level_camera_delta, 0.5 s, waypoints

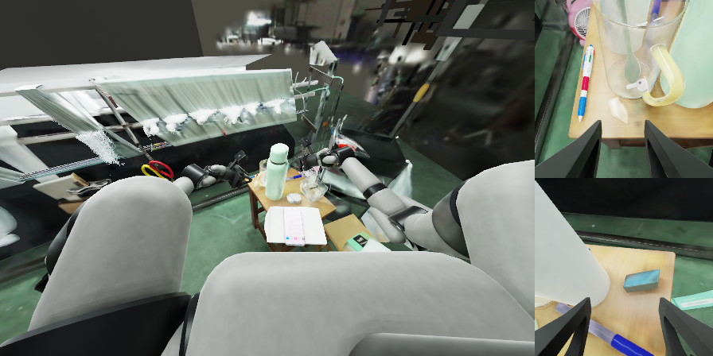R 147 483 579, -64 61 47, 70 20 68, 56. L -80 486 481, 69 59 41, 51 0 -86, 36. Base. Camera 556, 1 71 70, 100 -2 0

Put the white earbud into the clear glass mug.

R495510512497507496501 L500514502502496496501 B500500500
